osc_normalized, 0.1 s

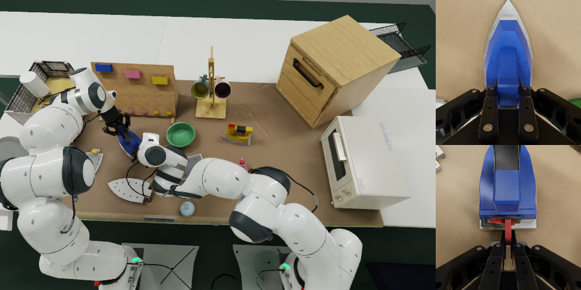R 462 340 32, 41 43 -81, 72 -69 0, 8. L 544 428 69, -23 -24 -94, 73 -68 0, 25. Camera -28 -24 1046, 48 1 -88, 3 -100 1

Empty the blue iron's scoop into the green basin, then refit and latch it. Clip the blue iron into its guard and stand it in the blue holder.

[0.000, 0.000, 0.000, 0.000, 0.000, 0.000, 1.00, 0.000, 0.000, 0.000, 0.000, 0.000, 0.000, 1.00]
